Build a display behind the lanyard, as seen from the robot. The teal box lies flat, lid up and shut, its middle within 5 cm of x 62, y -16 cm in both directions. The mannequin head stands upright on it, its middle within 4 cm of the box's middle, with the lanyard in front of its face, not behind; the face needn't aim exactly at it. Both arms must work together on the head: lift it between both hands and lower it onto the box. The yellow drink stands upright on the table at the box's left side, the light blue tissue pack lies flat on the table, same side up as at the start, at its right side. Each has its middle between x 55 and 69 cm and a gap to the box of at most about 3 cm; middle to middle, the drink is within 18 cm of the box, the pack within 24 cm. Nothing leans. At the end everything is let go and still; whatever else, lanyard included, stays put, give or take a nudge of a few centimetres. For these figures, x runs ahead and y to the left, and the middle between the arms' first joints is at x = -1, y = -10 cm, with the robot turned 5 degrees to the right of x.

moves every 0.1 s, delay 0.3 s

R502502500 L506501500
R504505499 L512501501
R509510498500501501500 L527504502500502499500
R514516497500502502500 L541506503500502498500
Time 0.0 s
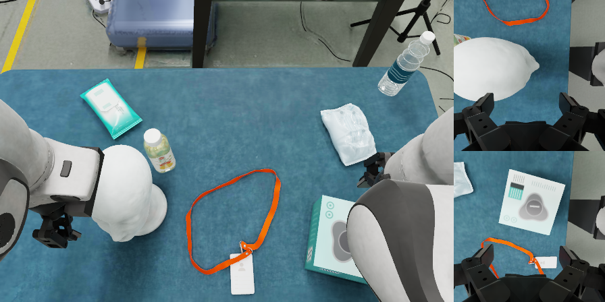C566 R559636283498600500500500400085e558551164 L436638284499600498496498400085e432552168

R514517497500502502500 L539507503
R516521496500502503494 L543510504500501497500
R517524496500502503494 L544513505500501497500
R518526496501502503500 L549515506499501496500
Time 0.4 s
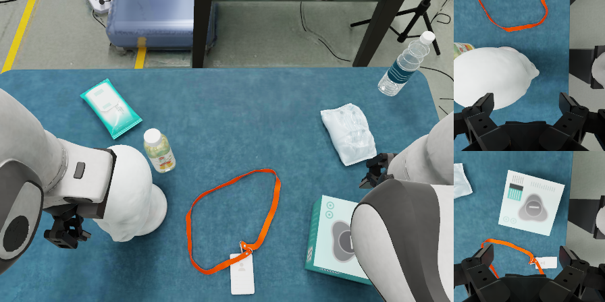C566 R561638282497600500497500400085e558551165 L444638284500600498493498400085e431551168

R515522497 L539514505
R515522497 L541516505499500497500
R515522497501501502500 L542517506499500497500
R517524496 L548518506499501497500
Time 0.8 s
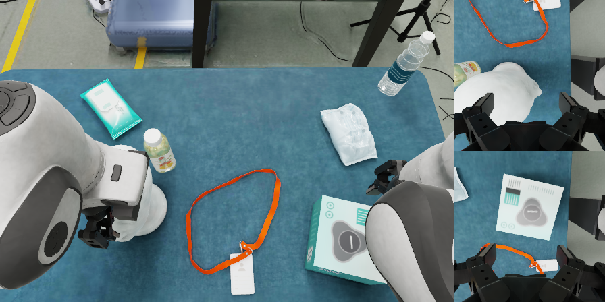C566 R565643282494600500494500400079e558551165 L456641285503600499490499400085e431550171

R515521496500501502500 L540516505
R516522496500501502494 L541517505499500498500
R516523496501501502494 L543518505499500497500
R518525496501501502500 L548520505499500496500
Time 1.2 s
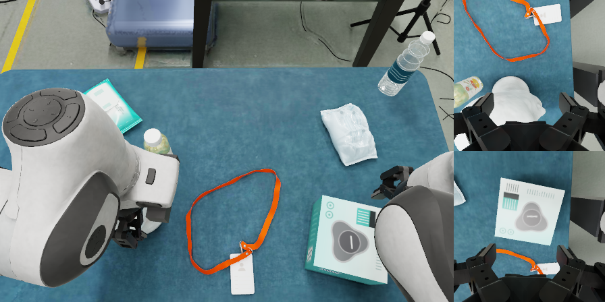C566 R569647281492600501492500400079e559551166 L467644285505600499488499401085e431549175

R515522496 L540518504499500497500
R515523496500501502500 L541520504498500497500
R516523496 L543521505498500497500
R518525495501501502500 L548524505498500496500
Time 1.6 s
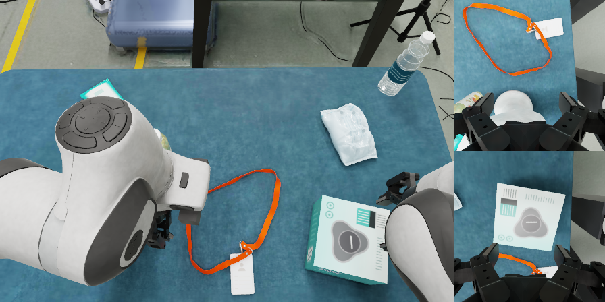C566 R573651280489599501490500401073e559550168 L478648285507600499486500401085e432547180

R515522496 L540520504498500497500
R516522495501501502500 L541522504498500497500
R516523495501501502500 L543523504498500497500
R517524495501501502500 L548526504499500496500
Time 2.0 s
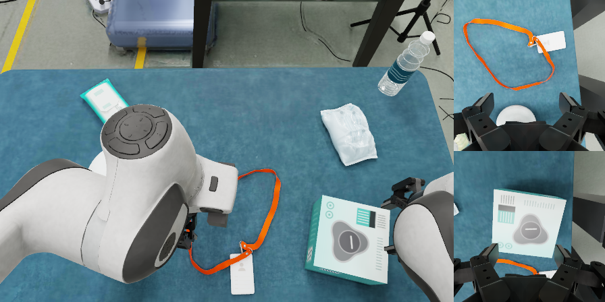C566 R577656280487599501488500401073e560549170 L488653286510600498483500401085e434545187

R514521495 L541522503498499497500
R514522495500501502500 L542524503498499497500
R515523495500501502500 L543525503498499497500
R516525495501502503500 L548527503498500496500
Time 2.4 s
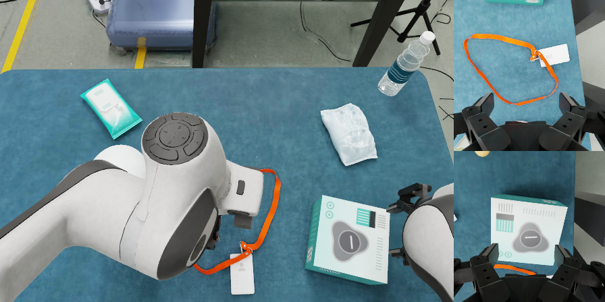C566 R581661279485599502486500401073e560548173 L499658286512599498481500402085e437544195

R513522496 L541523502498500497500
R513523495501502502500 L542525502498500496500
R513523496501502503500 L544526503498499496500
R514525495501502503500 L548528503498499496500
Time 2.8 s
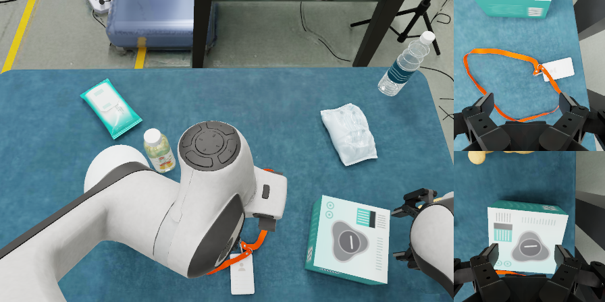C566 R585665278484599502484500401073e562547177 L509664286514599497480500402085e441544203

R512521496501501503500 L541524502498499497500
R513522495501501503500 L542525502498499496500
R513523496501502503500 L544526503498500496500
R514524496501502503500 L546527503498500496500
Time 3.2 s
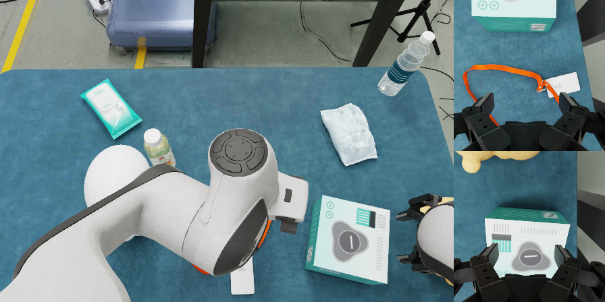C566 R589670277482598503482500402073e563546181 L520669286517599497478500402085e445545212

R512521496501502503500 L540524503498499497500
R511520496 L537523503
R510517497 L532520504499499498500
R509516498501501502500 L529518504
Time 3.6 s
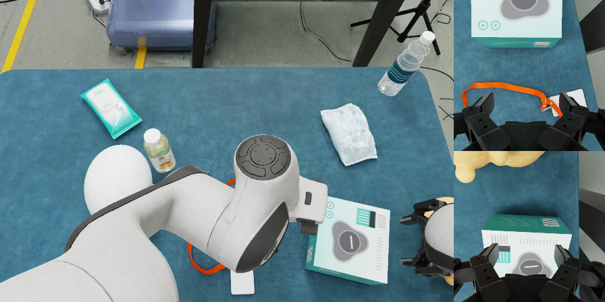C566 R593675276479598504479500402073e565545185 L530675286520598495477500403085e450547220

R508514499 L526516503
R507512500 L523515503500500498500
R506511501 L520513502
R505509501 L518512502
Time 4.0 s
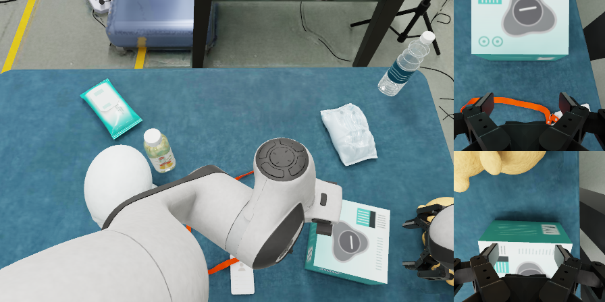C566 R595678275478597505478500402073e566545188 L537678287521598495477500403085e453550226

R505509502501500501500 L516511502
R505508502 L516510502
R505508502 L516510502
R504507502 L513509502
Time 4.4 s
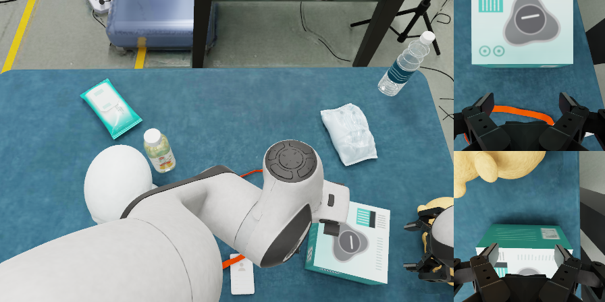C566 R596680274477597505477500403073e567545190 L541680287523597494476500403085e455551229

R502506503 L510509502
R501505503 L508508502
R501505503 L506507502
R501504503 L506506502
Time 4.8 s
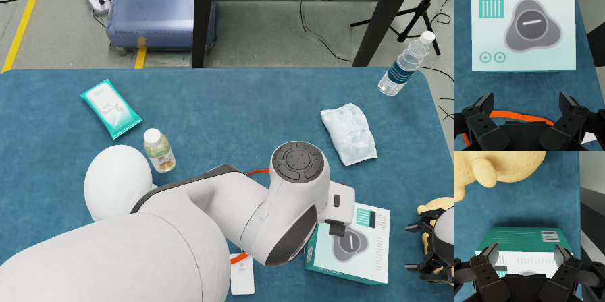C566 R597681274477597505477500403073e567545192 L543681287523597494476500403085e456552231

R501503502 L506506502
R501502501 L505506501
L504505501
L502503501
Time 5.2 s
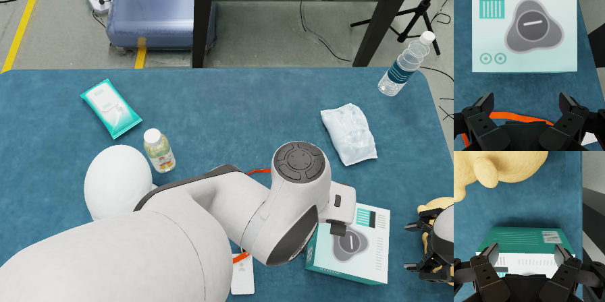C566 R598682275477597506477500403073e568544193 L544682287523597495476500403085e457553231

hold
hold
L498498500
L498498500
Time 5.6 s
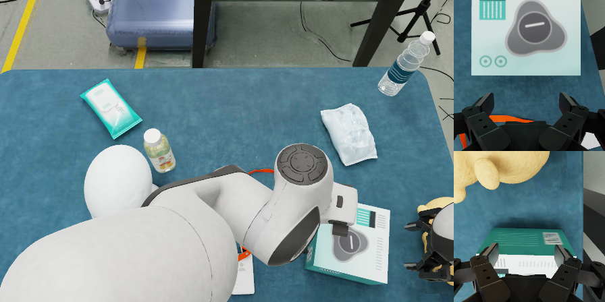C566 R598682275477597506478500403073e568544194 L545684287523597494477500403085e458554233

L498498499
L498498499
L498498499
L498498499
L498498499
R499504500500501502500 L499503499
R498509500501501503500 L500508499
R497520500501500505500 L501519498
R497532499501500507500 L502530498
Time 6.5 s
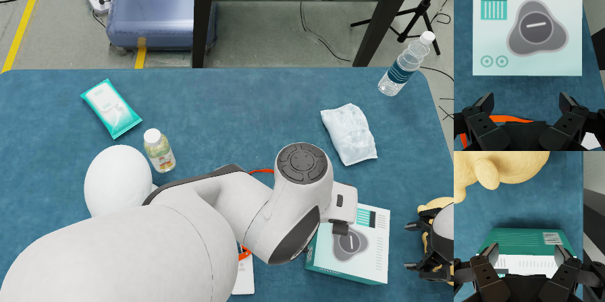C566 R598682275476597506477500403073e568544195 L545683287523597495477500403085e458554233

R497540498500500506500 L505539498
R498544498499499505500 L507544497
R497537500497498502500 L510538497
R496529502497498500500 L513529498
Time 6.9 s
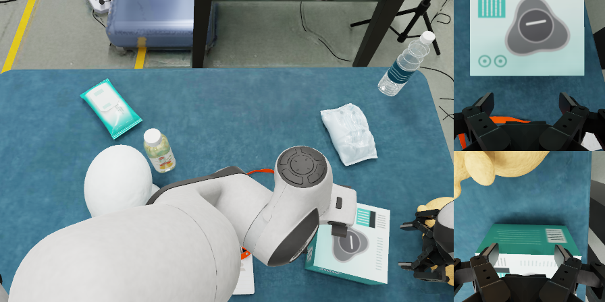C566 R595687275468594511475503403073e569545200 L545688287523597495477501403085e460555235

R494519504497498499500 L516518499
R492512505 L517509501
R492508504499499499510 L516505502
R491506504499499499510 L514504502
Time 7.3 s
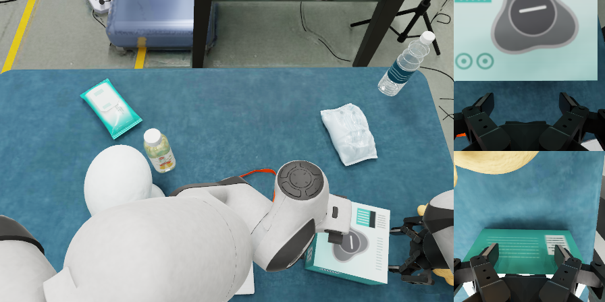C566 R593696275466594509476501403073e570546212 L547697285522597495476500403085e463559239

R492505503499499500510 L510505502
R491505502 L509505501
R491504501 L509505501
R491504501 L509505501
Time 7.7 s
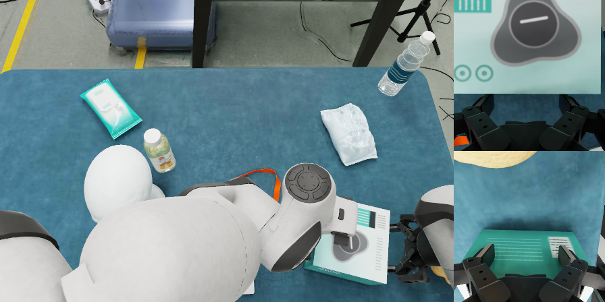C566 R593697276467594509476501403083e569546215 L549697285522597495476501403085e465560240

R491504501 L509505501
R491504501 L509505501
R491501501 L509502501
R491499501 L509499501
R491491500 L509490500
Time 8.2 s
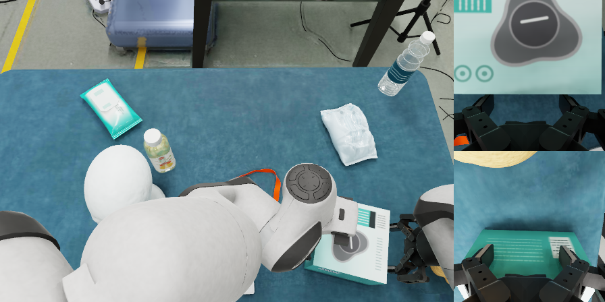C566 R593697276467594510476501403085e569546215 L549697285522597495476501403085e465560240

R491484500 L509482500
R492476499 L508474500
R492469499 L507467499
R491469497 L505465498
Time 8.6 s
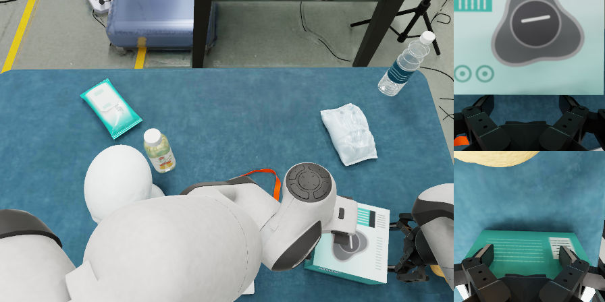C566 R593697277468594508477501403085e569546214 L550697286522597495477501403085e465560240

R489472495500501504500 L503467497
R488479493500501504500 L502474495
R488486492499500503500 L502481494
R488490491499500503500 L502487493
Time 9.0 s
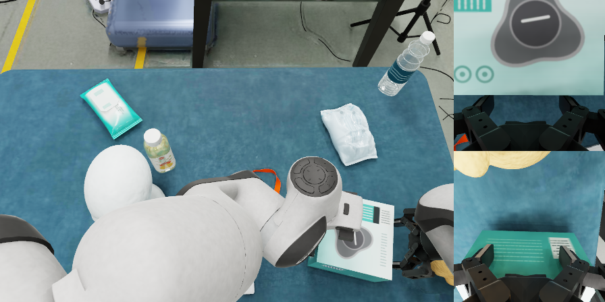C566 R594691278469595508477501403085e570545209 L551692287522597496477501403085e464559238

R488493491499500503500 L502489493
R488493491499500503500 L502490493497500498500
R488493491499500503500 L502490493
R489493492 L503490494
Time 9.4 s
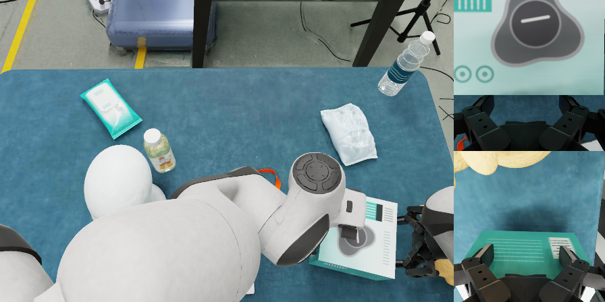C566 R594689278469595509477502403085e570545205 L551690288522597496477502403085e463558237

R489494494 L503491496
R489496495 L503492497
R490498496 L503494498
R490499496 L503494498
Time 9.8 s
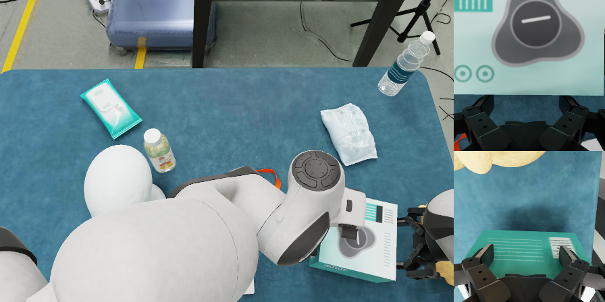C566 R593688277468594509476501403085e570545203 L550689286522597494478499403085e462557237

R490499496 L504494498
R490499496 L504494498
R490499496 L504494498
R490499496 L504494498
R490499496 L504494498
R490499496 L504494498
R491499496 L504494498
R491499496 L504494498
R491499496 L504494498
R488498499 L502493500
R485496501 L501491502
R478492509499499502500 L496487508501500499500
R471489516499498502500 L493483513
R464486525499497502500 L488480520501498499500
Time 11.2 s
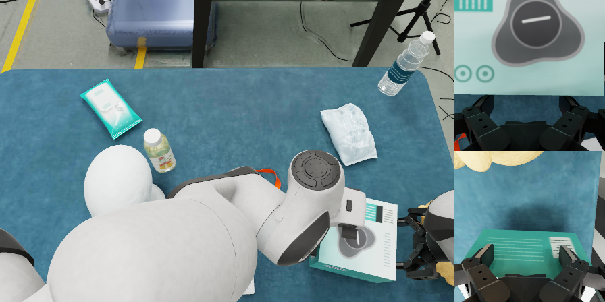C566 R593688277468594509477501403085e569545202 L550688287522597494478499403085e462557237

R459484532498496502500 L484479526
R463487526498497503500 L489482521
R461489528498497503500 L488483523501498498500
R460490530498497504500 L487484524501498498500
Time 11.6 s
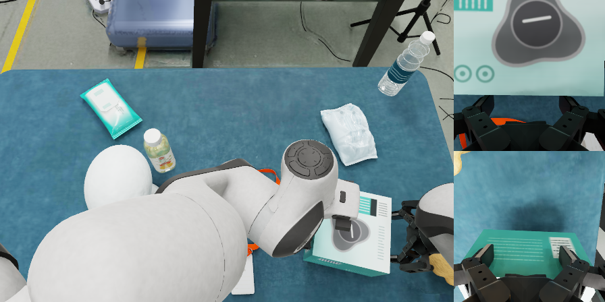C566 R588685283469595509478502402085e568544202 L545685292521598494479499402085e459556236

R465493524498497504500 L492486519
R462494529498497504500 L489485523501498498500
R460495532497497503500 L487484526501498498500
R465497527497497503500 L492485522
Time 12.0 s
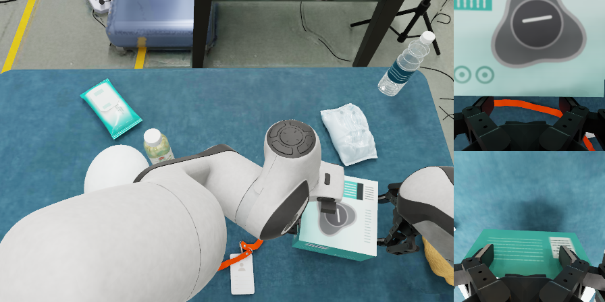C566 R581681291469595509480503402085e567544204 L537683299520598495481499402085e456554236

R463497531497497503500 L490485526501498498500
R461497533497497503500 L488484528501498498500
R466498528497497503500 L493486524500498498500
R463498531497497503500 L490486527500498498500
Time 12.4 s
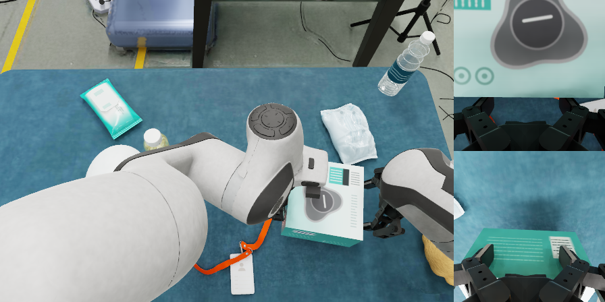C566 R574679298469595509483503402085e566544207 L530681305519598496484499401085e454554235

R461498534497497503500 L488486530501498498500
R466499529497497503500 L493487525501498498500
R463499532497497503500 L490487528501498498500
R460500535496496503500 L488487530501498498500
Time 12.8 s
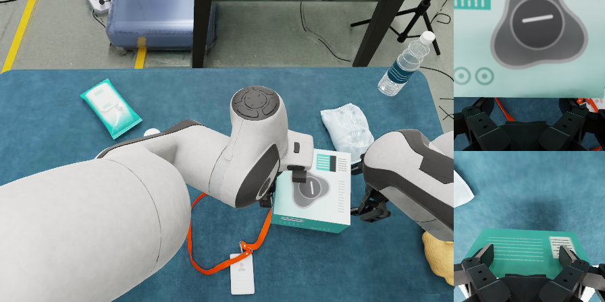C566 R567676306468595508485503401085e564545212 L524679312518598496486499401085e452553236

R465501529497497503500 L492488525
R462501533497497503500 L489489529501498498500
R460502535497496502500 L487490531501498498500
R464502529497497502500 L491492526
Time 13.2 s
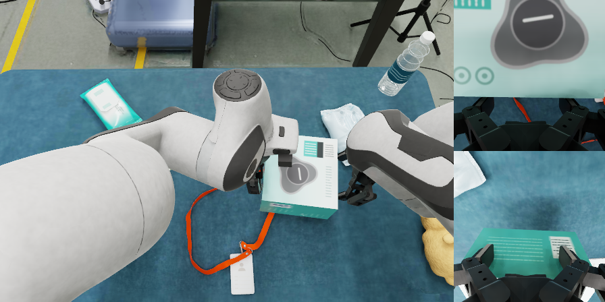C566 R560675315468595507488503401085e562546217 L517677319518598497489499401085e450553237

R461503533497497502500 L489493529500498499500
R459504536497497503500 L486495532
R465504531497497503500 L492497528500499499500
R462505535498497503500 L489500532501498499500
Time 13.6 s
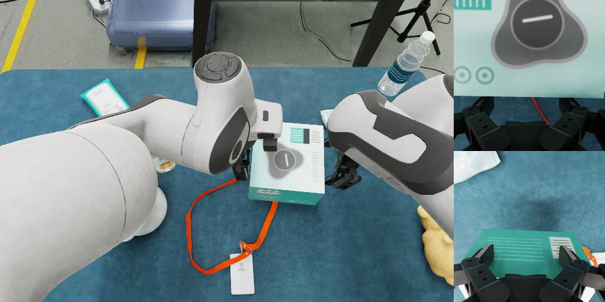C566 R553674322468595505491502400085e559547223 L510675325517598498492499400085e449553238

R460507537498496503500 L487503534
R464507531498497503500 L491504529501499500500
R461508534498497502500 L488505532500499500500
R459510537497496502500 L486507534500498500500
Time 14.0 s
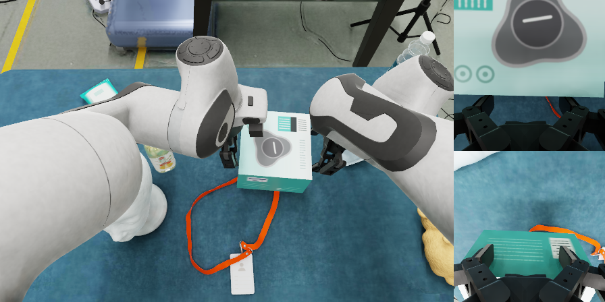C566 R547674330468595504493502400085e556550229 L503674332517599499495500400085e447554240

R464509531498497502500 L491506529
R461512534498496503500 L488509532500498500500
R459515536498496503500 L487511534
R464514531498497503500 L491510529501499500500
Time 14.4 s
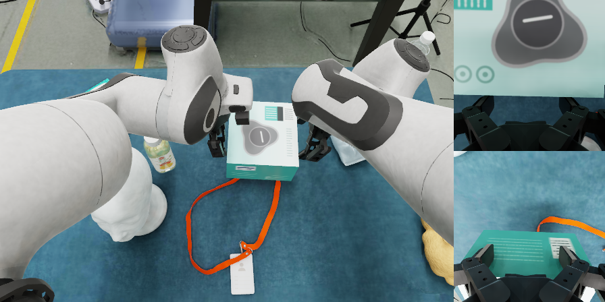C566 R539674338468595503496502400085e553553236 L495675339516599499498499400085e446556243

R462518533498496502500 L488513531501499500500
R461522535498496502500 L486517533501498500500
R466519529498497502500 L490514528
R465524531498496503500 L487519530501498500500
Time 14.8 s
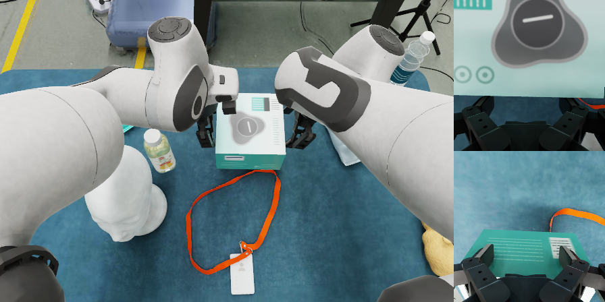C566 R533677346468595502499502400085e550557243 L489677345515599499501499400085e445558248

R466528533498496503500 L485523531501498500500
R471523527498497503500 L490519526
R474527525498497502500 L491523525
R478531523498497502500 L492526523502500500500
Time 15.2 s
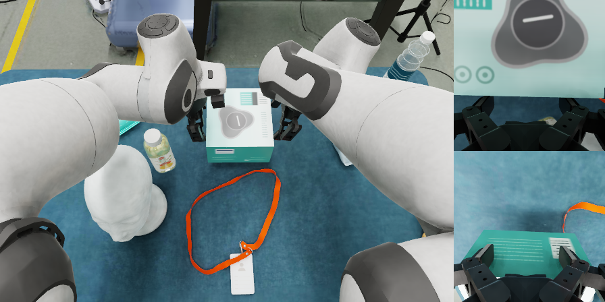C566 R526681353468595501503501400085e547562250 L482681351514599499505499400085e444561252

R482533519499498502500 L495529520
R485535516499499502500 L498532518
R489533513 L501531515
R491531511 L502528514503501500500
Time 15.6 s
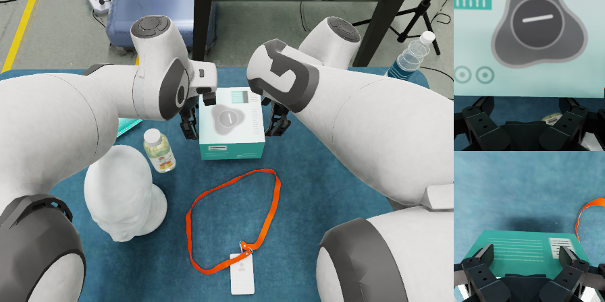C566 R522688357468595499505500400085e545568256 L478688354514599498507497400085e444565257

R492526511501499503500 L503522513503501500500
R493522511502499503500 L503517513503501500500
R494517511502499503500 L502512513503501500500
R495514511502499502500 L501509512503501499500
